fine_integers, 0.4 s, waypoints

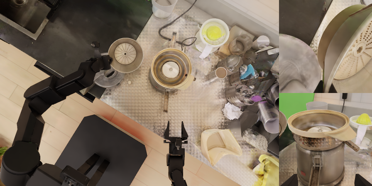R 432 -237 271, 87 48 -13, 48 -87 0, 59. L 544 197 180, 58 -21 -79, 41 -76 51, 4. Camera 386 -72 1392, 7 4 -100, 52 -86 0
43226,-23723,27094,-20741,-5387,-18204,5911,54377,19681,18039,25212,7976,7230,434

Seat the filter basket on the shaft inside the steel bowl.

43225,-23717,27096,-20728,-5404,-18212,5960,64332,15719,13444,23885,10292,10804,0
